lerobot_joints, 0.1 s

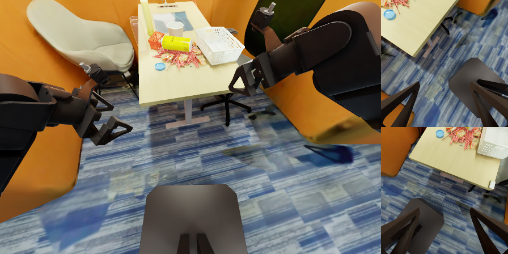R joints -60 45 56 -133 -61 -41 85, 496 -135 226, 47 33 -82, 57 -82 0, 99. L joints 12 -51 -8 136 65 1 -86, 417 216 166, 40 -41 -82, -71 -70 0, 99. Torso joints 120. Base. Camera 221 24 443, 51 -2 -86, -2 -100 1
{"right_j1.pos": -60.3, "right_j2.pos": 45.0, "right_j3.pos": 56.5, "right_j4.pos": -132.9, "right_j5.pos": -61.2, "right_j6.pos": -41.2, "right_j7.pos": 85.1, "right_grip.pos": 99, "left_j1.pos": 12.1, "left_j2.pos": -51.4, "left_j3.pos": -8.4, "left_j4.pos": 135.9, "left_j5.pos": 65.5, "left_j6.pos": 0.8, "left_j7.pos": -85.5, "left_grip.pos": 99, "t1.pos": 120.0, "forward.pos": 0.0, "left.pos": 0.0, "turn_left.pos": 0.0}

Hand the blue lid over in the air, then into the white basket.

{"right_j1.pos": -60.3, "right_j2.pos": 45.0, "right_j3.pos": 56.5, "right_j4.pos": -132.9, "right_j5.pos": -61.2, "right_j6.pos": -41.2, "right_j7.pos": 85.1, "right_grip.pos": 99, "left_j1.pos": 12.1, "left_j2.pos": -51.4, "left_j3.pos": -8.4, "left_j4.pos": 135.9, "left_j5.pos": 65.5, "left_j6.pos": 0.8, "left_j7.pos": -85.5, "left_grip.pos": 99, "t1.pos": 120.0, "forward.pos": 9.6, "left.pos": -2.0, "turn_left.pos": 0.2}
